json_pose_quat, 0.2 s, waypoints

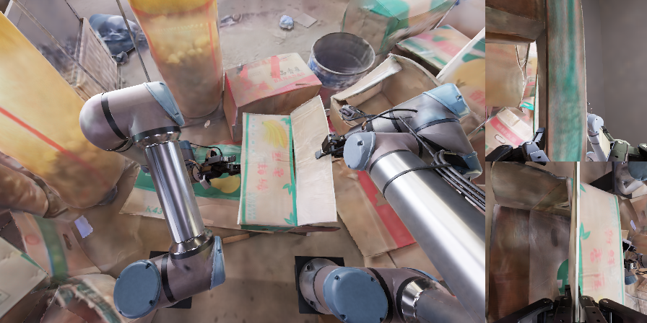R 374 -229 380, 1 58 -82, 3 82 58, 5. L 388 28 280, 0 -83 56, -1 56 83, 70. Camera 82 0 945, 42 3 -91, 3 -100 -1
{"right": {"position": [0.374, -0.229, 0.380], "rotation": [0.001, 0.016, 0.953, 0.302], "gripper": 0.005}, "left": {"position": [0.388, 0.028, 0.280], "rotation": [0.883, 0.470, -0.002, 0.004], "gripper": 0.070}}

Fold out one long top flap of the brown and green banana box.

{"right": {"gripper": 0.000}, "left": {"position": [0.387, 0.043, 0.278], "gripper": 0.050}}
